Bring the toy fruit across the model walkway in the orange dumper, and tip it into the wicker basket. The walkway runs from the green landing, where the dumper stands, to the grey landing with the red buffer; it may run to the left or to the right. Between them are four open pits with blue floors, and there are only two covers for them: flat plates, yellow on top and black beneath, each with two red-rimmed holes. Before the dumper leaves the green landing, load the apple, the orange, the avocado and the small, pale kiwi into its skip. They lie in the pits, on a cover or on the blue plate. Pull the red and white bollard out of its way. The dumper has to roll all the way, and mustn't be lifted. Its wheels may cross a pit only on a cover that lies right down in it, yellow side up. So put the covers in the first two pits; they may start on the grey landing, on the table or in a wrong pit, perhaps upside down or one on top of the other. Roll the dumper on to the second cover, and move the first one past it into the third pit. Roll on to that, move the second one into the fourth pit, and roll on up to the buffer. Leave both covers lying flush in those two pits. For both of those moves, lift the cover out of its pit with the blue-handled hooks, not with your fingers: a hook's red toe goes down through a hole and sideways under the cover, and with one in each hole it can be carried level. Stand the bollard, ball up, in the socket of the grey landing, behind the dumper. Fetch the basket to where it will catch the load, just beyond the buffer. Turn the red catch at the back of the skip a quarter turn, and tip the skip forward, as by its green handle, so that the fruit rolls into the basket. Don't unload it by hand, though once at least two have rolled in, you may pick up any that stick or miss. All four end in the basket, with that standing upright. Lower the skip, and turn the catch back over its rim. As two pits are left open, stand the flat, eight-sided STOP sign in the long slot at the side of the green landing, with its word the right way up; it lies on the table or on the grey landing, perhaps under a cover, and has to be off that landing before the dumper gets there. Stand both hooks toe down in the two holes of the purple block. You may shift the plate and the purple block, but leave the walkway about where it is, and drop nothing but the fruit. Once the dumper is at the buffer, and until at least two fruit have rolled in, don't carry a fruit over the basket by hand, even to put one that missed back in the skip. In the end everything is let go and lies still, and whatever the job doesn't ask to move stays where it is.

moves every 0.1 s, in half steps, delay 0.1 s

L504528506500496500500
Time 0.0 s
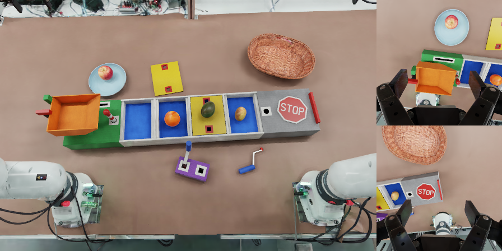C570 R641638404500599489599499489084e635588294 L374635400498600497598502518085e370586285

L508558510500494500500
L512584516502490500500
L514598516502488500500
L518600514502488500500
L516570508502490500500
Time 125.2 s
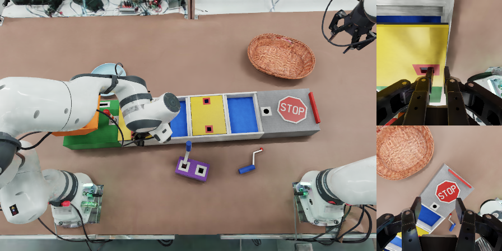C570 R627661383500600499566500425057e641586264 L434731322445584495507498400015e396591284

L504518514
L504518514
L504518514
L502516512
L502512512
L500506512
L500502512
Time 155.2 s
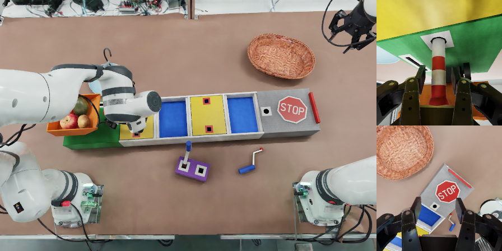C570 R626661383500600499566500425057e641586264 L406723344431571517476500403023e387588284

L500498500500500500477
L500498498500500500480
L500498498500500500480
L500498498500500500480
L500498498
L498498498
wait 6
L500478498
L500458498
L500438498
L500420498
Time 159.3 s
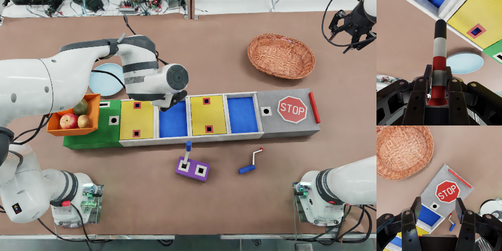C570 R626661383500600499566500425057e641586264 L459703374466583545421501439020e394590286

L589500544498530502490
L593498546500532502490
L603498552500534502490
L585498544500528502490
L587500546502530504490e539528537
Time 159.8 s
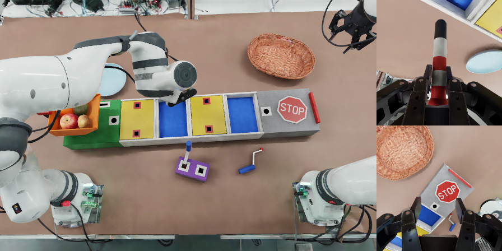C570 R626661383500600499566500425057e641586264 L473703381475583550412503453020e400593290

L593500550504532504490e541532539
L603500554504534502490
L585502546502528502490
L587502548502528502490
L591502550502532504490
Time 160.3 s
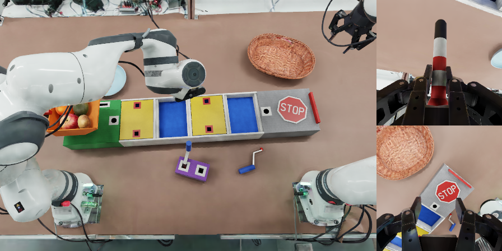C570 R626661383500600499566500425057e641586264 L486703387484581556405504468020e406597294

L603500554504536502490
L585500548504528502490
L589502548504528502490
L593504550504532504490
L605504554506536502490
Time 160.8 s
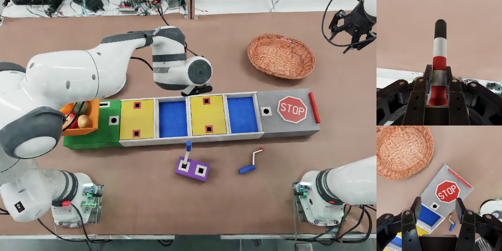C570 R626661383500600499566500425057e641586264 L499703394494579560401504484020e411602299

L587504548504528502490
L583522546506530502490
L583536546510534504490
L589548548512536504490
L581566544512536506490
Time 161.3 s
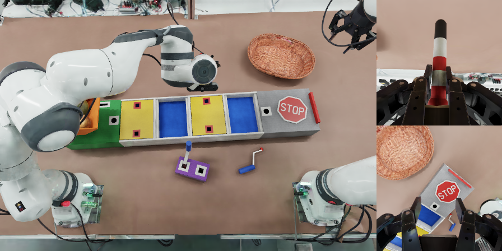C570 R626661383500600499566500425057e641586264 L512707401505576565400504503020e416609304

L573578544512534506490
L565580539514530506490
L549554533510522504490
L541544527508514502490
L538534521508510500490
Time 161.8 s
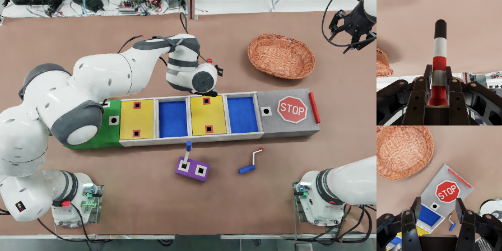C570 R626661383500600499566500425057e641586264 L519721405513574566402500519020e423618309

L534530517508508498490
L530522515508506498490
L528522513506504498490
L526518513506502498490
L524516511506502498490
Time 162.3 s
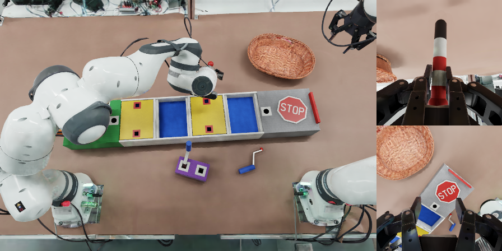C570 R626661383500600499566500425057e641586264 L520727406515573567403499523020e425622310

L524516511
L522516510
L522516510
L522516510
L522510510
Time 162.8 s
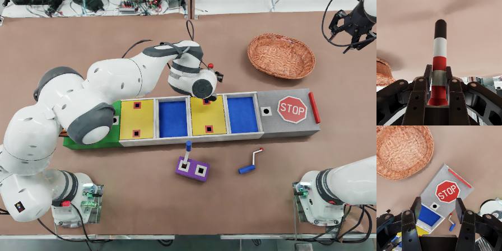C570 R626661383500600499566500425057e641586264 L521731406515572567403499523020e426624311

L522504510
L522498510
L522494510
L520496508
L514498506
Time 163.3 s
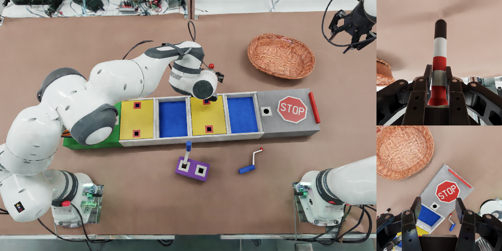C570 R626661383500600499566500425057e641586264 L522731407516571568403499524020e427626311

L508502504
L504502504
L504500504
L504500502
L504500502
L504500502
L504500502
L504500502
L504500502
L504500502
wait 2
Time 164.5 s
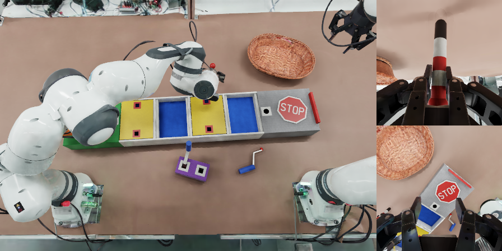C570 R626661383500600499566500425057e641586264 L523731408516571569403500524020e428626311

hold
hold
hold
hold
L498506496504500498490
L496512494506500498490
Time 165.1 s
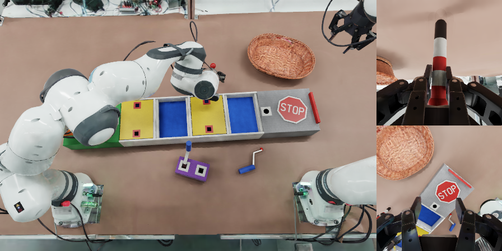C570 R626661383500600499566500425057e641586264 L523731408517570569403500524020e429627311

L496516490508500498490
L494520488
L494520486504500498490
L492518490
L490516494
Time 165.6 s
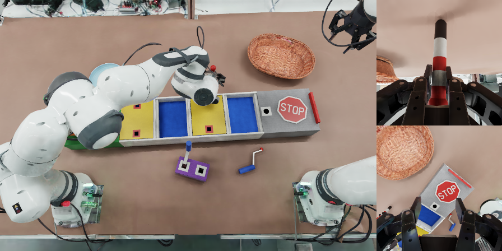C570 R626661383500600499566500425057e641586264 L524734407518566573403500524020e430628309

L490512496
L490506496
L492504496
L492504496
L492504494
L492504494
L492504494
L492504494
L492504494
L492504494
L492504494
L492504494
L492504494
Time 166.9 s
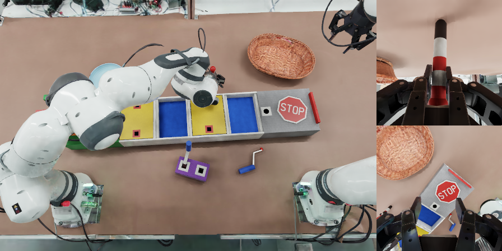C570 R626661383500600499566500425057e641586264 L524735407518566573403501524020e431629309

L492504494
L492504494
L492504494
L492504494
L492504494
L494504496
L496504496
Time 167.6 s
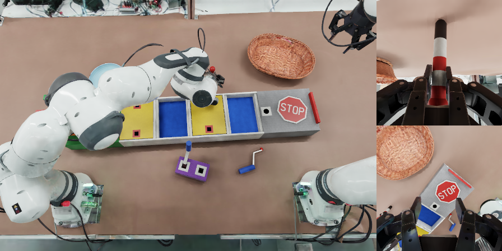C570 R626661383500600499566500425057e641586264 L523735407518566572403501524020e431629309

L496504498
L498504498
L498504498
L498504498500500502530
L498504498500500502530
L498504498500500502530
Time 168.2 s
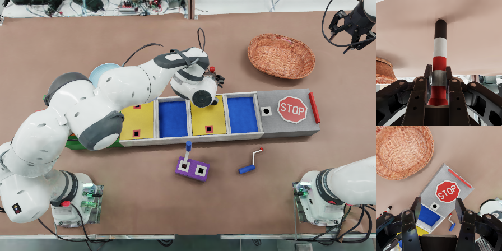C570 R626661383500600499566500425057e641586264 L523736406518567572403500524029e431628309

L502496500500500500521
L510486506502500498508
L512482508
L512482508
L512482508
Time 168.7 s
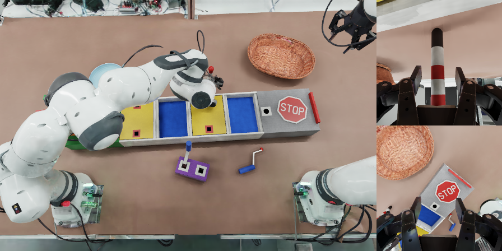C570 R626661383500600499566500425057e641586264 L521738405517568572403499524050e431628309

L512482508
L512482508
L510486508
L506492506
L504496504
L502498504
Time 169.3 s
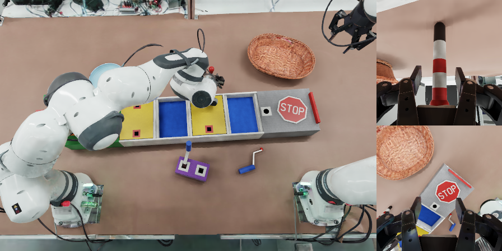C570 R626661383500600499566500425057e641586264 L523735406518567572403500524050e431628308

L502498504
L502498504
L502498504
L502498504
L502498504
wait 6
R515500522502496502500 L494484482
R533500543504492506500 L491466462
R550500567506490510500 L485452448
R560502585506488512500 L478444433
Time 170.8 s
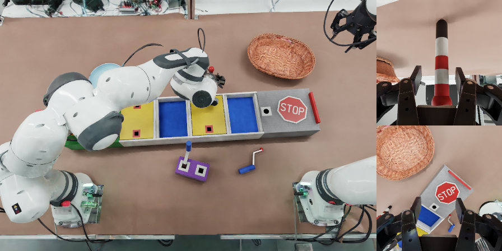C570 R630660385498600501569502427057e641586265 L524733405519566572403501524050e430626307

R558506595506488514500 L472442429
R554516603504488514500 L453448437496492498500
R552524607504488514500 L439452447492484494500
R550528607504488512500 L429458454488480492500
R548546603506486512500 L419462462484476488500
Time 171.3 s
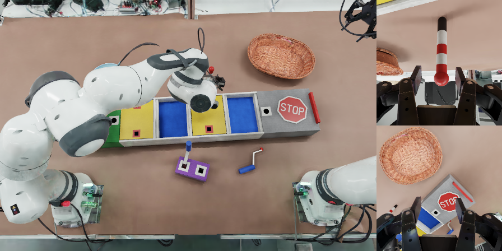C570 R642661398488599505574512434057e641586274 L520723397517566573402503520050e425616302

R544560595506486514500 L411466466482472486500
R540570587506486514500 L409470470480470484500
R534584573508486512500 L405472472480468482500
R527594563508486510500 L407472472478468482500
R519600550508488510500 L411472470478468482500
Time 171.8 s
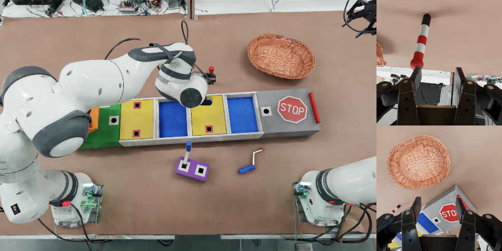C570 R649672409478597508579523442057e639587286 L506717395512571570401514503050e417607299

R511606540508488510500 L413470468478470482500
R509612532508488510500 L413470468478470480500
R509612526508490510500 L415470466480470480500
R511614524508490510500 L417470466479470478500
R513614522508490510500 L419470464479470478500
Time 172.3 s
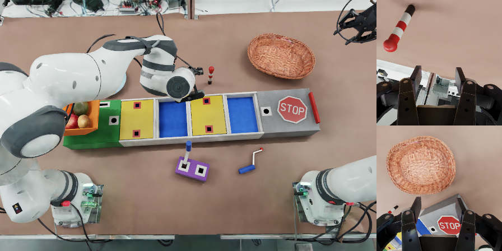C570 R650689413470595511581532451057e638589296 L492712394507576565405524483050e407599297

R513614522508490510500 L421470464479470478500
R515616524508490508500 L421468466481470478500
R515616524510490508500 L423468464481470478500
R513616524510492508500 L425468464481472478500
R513618522510492508500 L425468464481472476500
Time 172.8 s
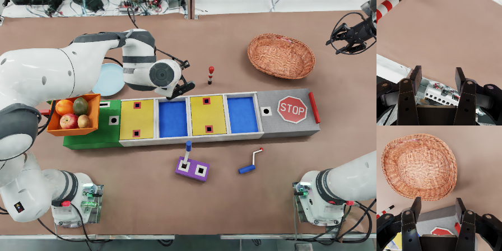C570 R652706416461591514582541460057e637593306 L478706393505581558413532462050e397593293

R511618522508490508500 L423468466481472476500
R514616520508490508500 L425468466481472478500
R513610522508492506500 L419464468481470478500
R513604526508492506500 L413460468481470478500
R513584528506494504500 L425466470482476482500
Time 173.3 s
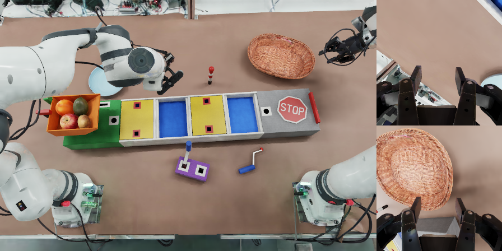C570 R653724416454587516581549468057e638598316 L465701391505586550429539442050e387589288

R511560526 L417464470482474484500
R507538524 L413462470482472484500
R504522520 L425466470484476486500
R502516518 L419464470484474486500
R504516516 L415462470482470486500
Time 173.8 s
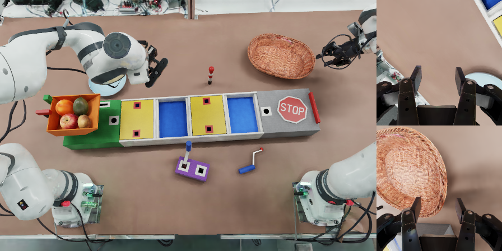C570 R654729418453587516582550471057e638602321 L451695389505590544445539426050e377586282

R504518512 L425466472484474488500
R504520512 L423462472484472486500
R504520512 L419462470484468486500
R504520512 L429468470486472488500
R504520512 L425466470486468488500
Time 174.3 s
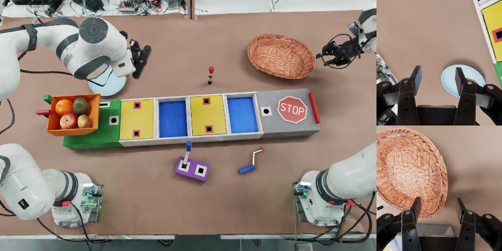C570 R654729418453587516582550471057e638602321 L437689388503593537464536414050e369585276

R504520512 L423464470484462488500
R504520510 L435468471486466488500e465500453
R504516508 L431464472486464488500e467502453
R502512506 L427462472486462490500
R502504504 L439466473488466492500
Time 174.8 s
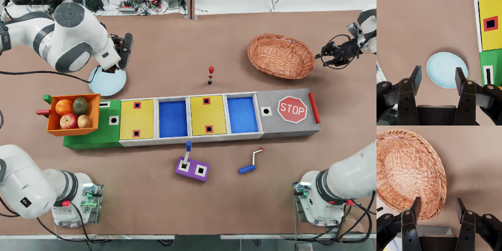C570 R654731419453587516581550470057e638603323 L422684386499595530485530406050e363585270

R502500504 L439462473486464490500
L437458475486462490500
L447462477488466490500
L440458481488464490500
L434458479486462488500
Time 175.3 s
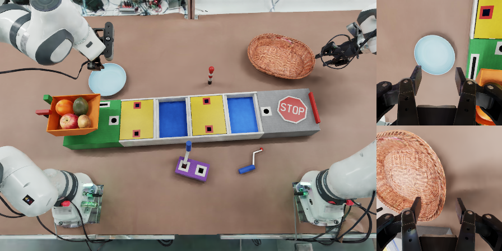C570 R654731419453587516581550470057e638603323 L409678384496597523507524403050e359586265

L444462481488466490500
L438460483486464488500
L436458481486462488500
L448462483488466490500
L444460483488464488500
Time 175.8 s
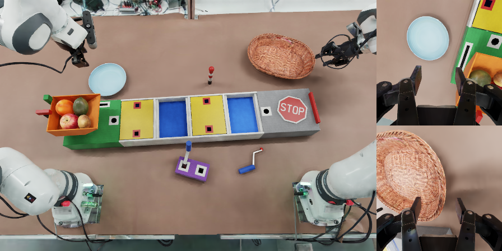C570 R654731419453587516581550470057e638603323 L394672382494599515530516406050e357586262

L440458481486462488500
L450462481488468488500
L450462485488468488500
L458464485490470490500
L464468485490472490500
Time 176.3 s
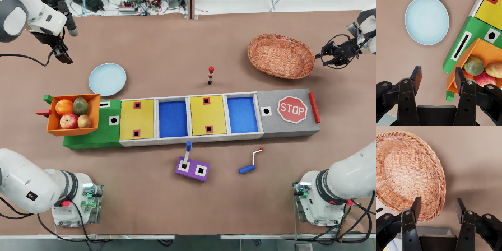C570 R654731419453587517581550470057e638603323 L382667381495600507550509414050e356586261

L472470487492476490500
L486478490494482490500
L492480490494486492500
L496482490494488492500
L498482492496488492500
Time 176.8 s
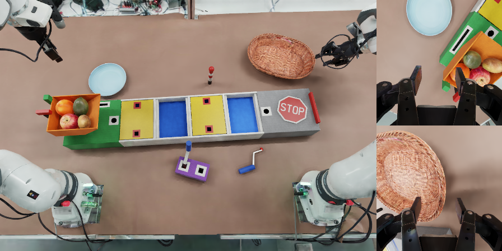C570 R654731419453587517581550470057e638603323 L375664379496600503559505420050e356586260

L496484494496488492500
L496484494496488492500
L496484492494488492500
L498484494496490492500
L504488496496492492500
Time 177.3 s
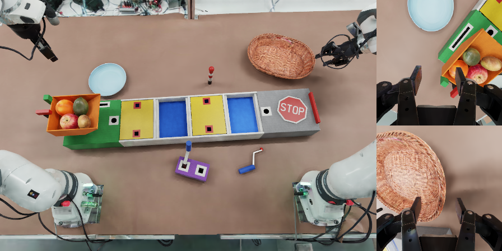C570 R654731419453587517581550470057e638603323 L372662379497600501564503423050e356586260

L510490498498496492500
L514492496498498492500
L516494496498498492500
L516494496498498494500
L516494496498498494500
L516494496498498494500
L516494496498498494500
L516494496498498494500
L512494498
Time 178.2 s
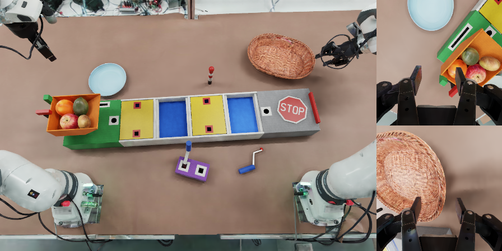C570 R654731419453587517581550470057e638603323 L372662378499600501566501425050e356587260

L508494500
L504496500
L504498500
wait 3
R486522504
R476542505500502500500
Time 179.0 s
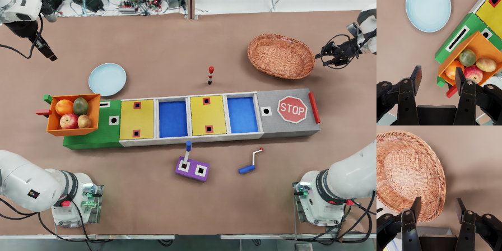C570 R654731420453587517581550470057e638604324 L373661378500600500566500425050e356587260

R476544503
R476550501
R478546502
R480538504
R486526504
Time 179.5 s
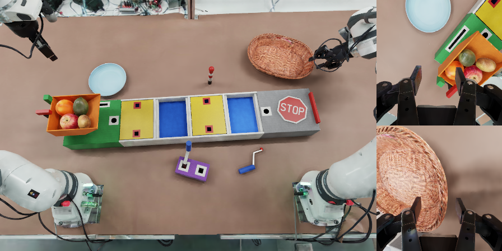C570 R649740421453587517581550469057e637607327 L373661378500600500566500425050e356586260

R488520506
R490516506
R490516508
R492516508
R492518508
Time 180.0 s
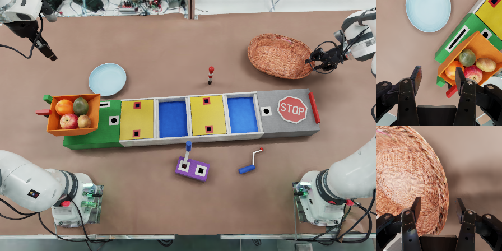C570 R647744421453587517581550469057e637608329 L373661378500600501566500425050e356586260

R492518508
R492516506
R494510506
R498506504
R500500504
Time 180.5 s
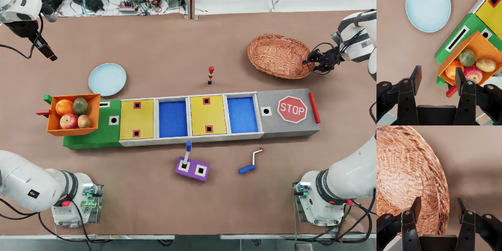C570 R646746421453587517581550469057e636610331 L373661378500600500566500425050e356586260

hold
hold
R500500502502500498460
R500500502502500498460
R498500502500500500460
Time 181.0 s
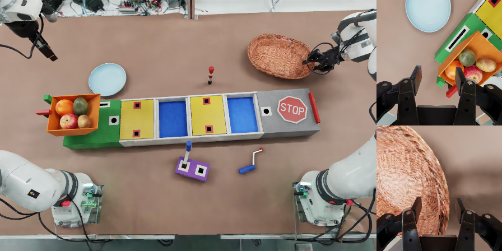C570 R646746422453587517581550469039e636610331 L373661378500600500566500425050e356586260

R496500500500500500460
R496500500500500500476
R496500500500500500485
R496498500500500500488
R496498500500500500488
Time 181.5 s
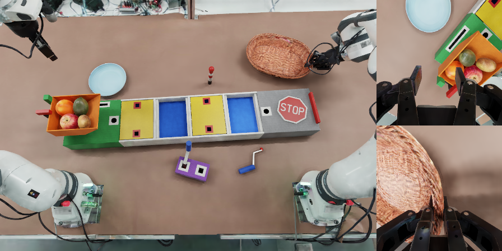C570 R646747422453587517581550469012e636610331 L373661378500600500566500425050e356586260

R496498500500500500488
hold
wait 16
R502474498
R506450498
R528432499
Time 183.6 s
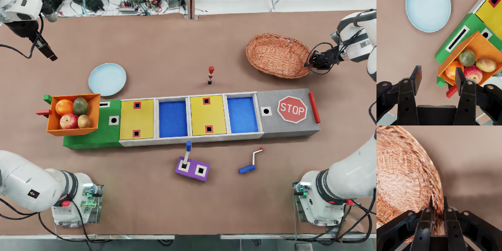C570 R646746423454587518581550469012e636609330 L373661378500600500566500425050e356586260

R546418495498498500490
R568432492496494502490
R582450490496494502490
R588472490496494504490
R594488492496494502490
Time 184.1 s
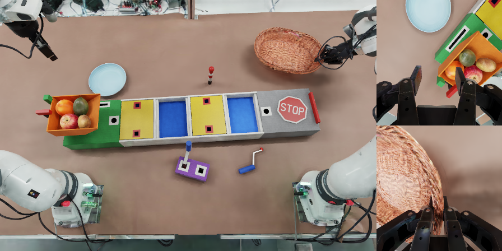C570 R658736423454587519581550470012e639607328 L373661378500600500566500425050e356586260

R598496494496490502490
R596504498496488500490
R598510500496488500490
R600512502494488500490
R598514502494488500490
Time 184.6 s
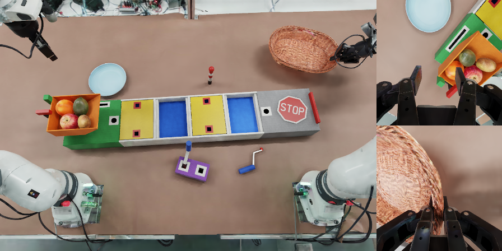C570 R675734422453586519581550471012e646610329 L373661378500600500566500425050e356586260

R602512502494488500490
R604512500496488500490
R602512500496488500490
R604510498496488500490
R606510498494488500490
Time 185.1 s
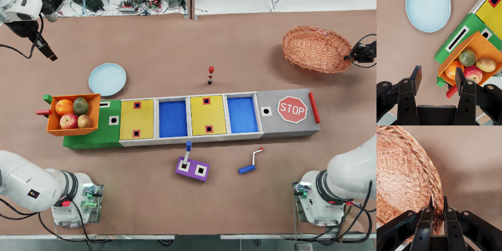C570 R692734423453586518582550473012e654617333 L373661378500600500566500425050e356586260

R604510498494488500490
R606512496494488500490
R608514494494486500490
R604514492494488500490
R604514480494486500490
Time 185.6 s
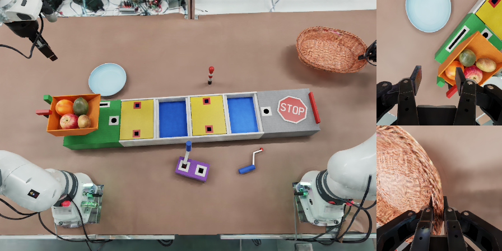C570 R710734423453587516583550476012e664625335 L373661378500600500566500425050e356586260

R605514470494486500490
R599514464494486502490
R585512444496488502490
R574512426496486502490
R558510415496486500490
